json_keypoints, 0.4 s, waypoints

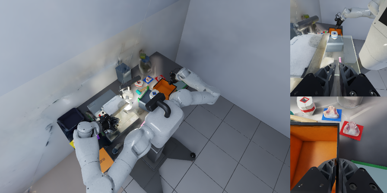R 281 -528 96, 50 4 -87, 8 -100 0, 5. L 235 167 349, -3 -82 -57, -99 -4 11, 6. Camera -181 348 1260, 38 -41 -83, -72 -69 1
{"right": {"points": [221.3, -532.8, 200.1, 280.1, -515.1, 96.2, 282.1, -540.0, 96.1]}, "left": {"points": [238.9, 265.2, 417.7, 222.3, 166.4, 350.3, 247.8, 167.4, 347.6]}}

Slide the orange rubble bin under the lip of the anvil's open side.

{"right": {"points": [230.2, -507.8, 201.0, 288.6, -491.6, 96.9, 290.8, -511.5, 97.0]}, "left": {"points": [239.2, 267.2, 344.4, 218.7, 167.1, 280.3, 244.4, 165.9, 279.1]}}
